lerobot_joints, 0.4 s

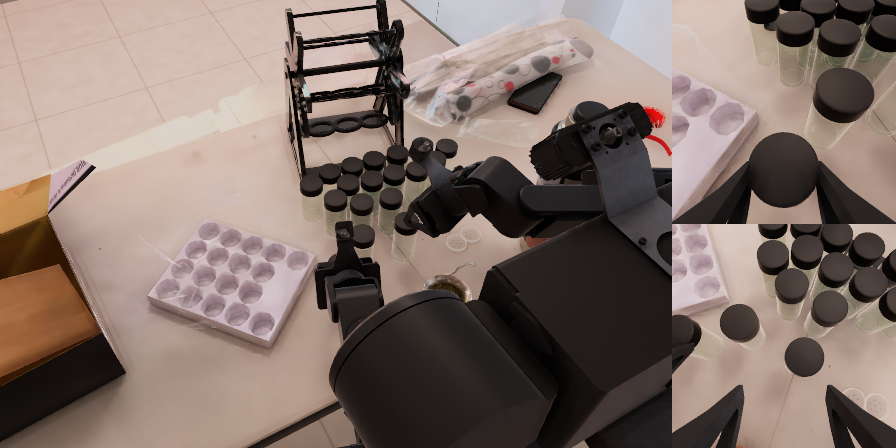R joints -32 30 66 -119 -27 -51 72, 390 -84 172, 57 21 -79, 35 -94 0, 56. L joints -4 -2 -19 105 0 -1 -45, 399 61 95, 77 -28 -57, -34 -94 0, 42. Camera -118 344 897, 58 -30 -76, -47 -88 0
{"right_j1.pos": -32.4, "right_j2.pos": 29.8, "right_j3.pos": 66.3, "right_j4.pos": -119.2, "right_j5.pos": -26.6, "right_j6.pos": -51.0, "right_j7.pos": 72.1, "right_grip.pos": 56, "left_j1.pos": -4.3, "left_j2.pos": -2.0, "left_j3.pos": -18.9, "left_j4.pos": 104.6, "left_j5.pos": 0.4, "left_j6.pos": -0.6, "left_j7.pos": -44.7, "left_grip.pos": 42}

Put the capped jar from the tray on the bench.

{"right_j1.pos": -32.4, "right_j2.pos": 29.8, "right_j3.pos": 66.3, "right_j4.pos": -119.2, "right_j5.pos": -26.6, "right_j6.pos": -51.0, "right_j7.pos": 72.1, "right_grip.pos": 58, "left_j1.pos": -4.5, "left_j2.pos": -2.1, "left_j3.pos": -19.1, "left_j4.pos": 104.5, "left_j5.pos": 0.5, "left_j6.pos": -0.6, "left_j7.pos": -44.7, "left_grip.pos": 53}
